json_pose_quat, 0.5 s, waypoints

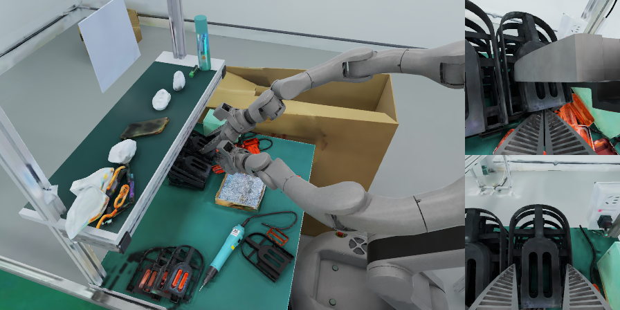R 780 -137 88, 70 2 -71, 2 -100 -1, 71. L 740 -135 35, 68 -50 -54, -37 -86 34, 0. Camera 426 727 983, 19 -67 -72, -96 -27 0
{"right": {"position": [0.780, -0.137, 0.088], "rotation": [0.010, -0.925, -0.008, -0.380], "gripper": 0.071}, "left": {"position": [0.740, -0.135, 0.035], "rotation": [0.241, 0.872, -0.099, 0.415], "gripper": 0.000}}

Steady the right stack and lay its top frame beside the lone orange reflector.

{"right": {"position": [0.781, -0.136, 0.091], "rotation": [0.011, -0.924, -0.009, -0.381], "gripper": 0.072}, "left": {"position": [0.739, -0.134, 0.032], "rotation": [0.239, 0.873, -0.100, 0.413]}}
